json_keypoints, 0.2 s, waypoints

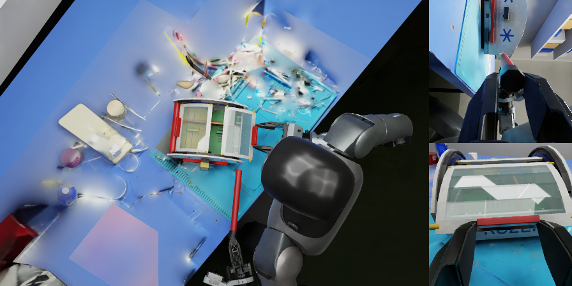R 157 -96 61, 90 42 -8, 42 -91 -5, 50. L 70 161 60, 69 -72 -1, 1 0 100, 20. Camera 130 154 1206, 10 -15 -98, -84 -55 0
{"right": {"points": [49.0, -146.8, 71.7, 142.9, -64.7, 63.2, 172.0, -128.1, 59.8]}, "left": {"points": [-13.2, 247.4, 60.9, 70.3, 161.0, 79.8, 70.0, 161.2, 40.0]}}

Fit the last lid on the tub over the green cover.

{"right": {"points": [56.7, -143.3, 74.5, 159.8, -81.1, 65.2, 170.8, -105.2, 64.1]}, "left": {"points": [-12.8, 247.8, 61.0, 70.0, 160.8, 69.5, 69.9, 161.0, 49.5]}}
